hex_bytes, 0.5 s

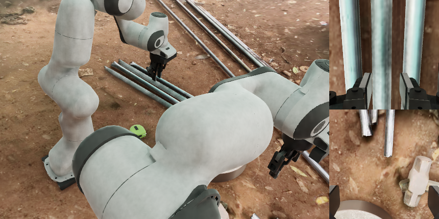R 332 676 508, -2 100 0, -78 -2 -62, 85. L -27 909 1233, -3 100 3, -66 0 -75, 28. Camera 986, 1 68 74, 100 -1 0

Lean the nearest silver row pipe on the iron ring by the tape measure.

8008008008008008000055EEB758588077FE7ED929
